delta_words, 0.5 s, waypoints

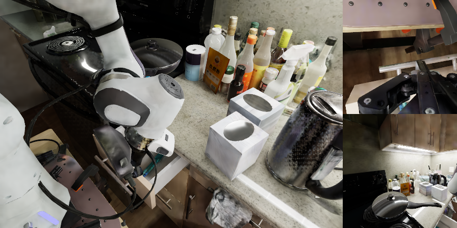R -157 548 337, -47 88 -5, -59 -27 77, 0. Camera 534, 0 68 73, 100 0 0

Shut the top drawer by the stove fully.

R left 36 down 64 near 17 tipaway 10 cw 1 tipright 1 close 1
